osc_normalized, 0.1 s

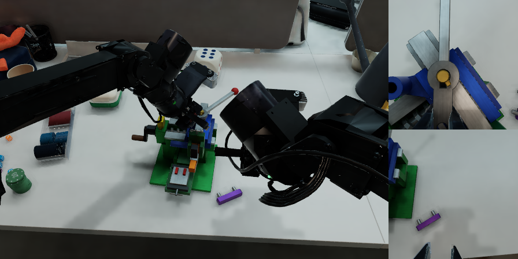R 283 -136 216, 63 -6 -78, -7 -100 2, 20. L 435 6 143, 37 -35 -86, -67 -74 1, 16. Camera -32 -36 616, 68 5 -73, 7 -100 0

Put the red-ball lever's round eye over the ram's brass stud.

[0.000, 0.000, 0.000, 0.000, 0.000, 0.000, 0.56, 0.010, 0.008, 0.000, 0.000, 0.002, -0.113, 1.00]
